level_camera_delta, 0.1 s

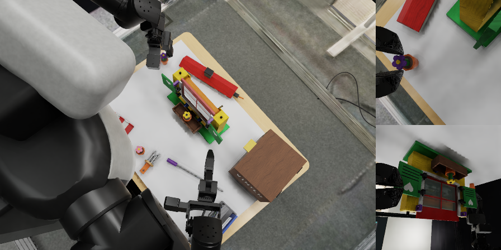R 76 970 150, 11 34 93, 4 -94 34, 0. L -102 1080 577, 2 100 8, -99 1 12, 27. Camera 1142, 0 97 25, 100 0 0

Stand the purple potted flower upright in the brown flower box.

R500500500 L501488499500500500493
